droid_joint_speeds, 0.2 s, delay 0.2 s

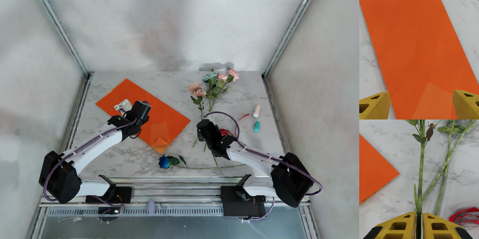R joints 44 72 36 -9 27 23, 294 -142 121, 77 7 -64, 12 -99 3, 5. L joints -33 76 56 -37 -31 -63, 320 189 174, 67 15 -72, 50 -81 30, 56. Camera -162 -8 967, 51 -1 -86, -1 -100 1

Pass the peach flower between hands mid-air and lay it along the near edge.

[-0.01, 0.04, -0.01, 0.14, -0.50, -0.39, 1.00, -0.15, 0.59, 0.81, -0.64, 0.43, -0.50, 0.50]
